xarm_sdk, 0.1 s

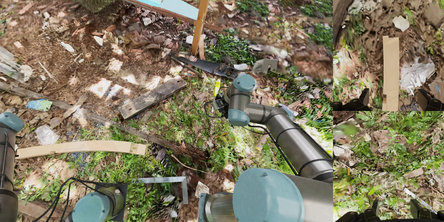R 493 -241 107, 0 0 -100, 89 46 0, 55. L 213 741 180, 0 0 -100, 98 22 0, 81. Camera 148 34 975, 35 3 -94, 7 -100 0
right.set_servo_cartesian([493.0, -241.2, 107.0, 179.9, 0.0, 117.1])
right.set_gripper_position(537)
left.set_servo_cartesian([213.4, 740.5, 180.1, 179.8, -0.1, 102.5])
left.set_gripper_position(783)

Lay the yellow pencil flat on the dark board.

right.set_servo_cartesian([483.0, -246.5, 107.5, 179.9, 0.1, 117.1])
right.set_gripper_position(542)
left.set_servo_cartesian([213.6, 740.7, 180.4, 179.8, -0.2, 102.5])
left.set_gripper_position(778)
